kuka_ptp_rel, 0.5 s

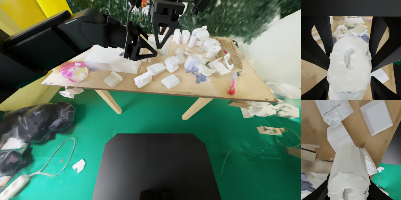R joints -120 16 114 -89 68 -32 -69, 519 -1 138, -1 10 -99, -99 -11 0, 39. L joints 72 -44 -69 107 85 -23 -36, 517 19 114, 11 -91 -40, -99 -12 0, 52. Torso joints 300. Base. Camera 220 26 277, 50 0 -87, 0 -100 0

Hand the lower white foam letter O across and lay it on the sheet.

R: GRIP(33.9)
L: PTP_REL {A1 -0.48, A2 0.39, A3 0.48, A4 -0.18, A5 0.11, A6 -0.18, A7 -0.99}
L: GRIP(33.9)
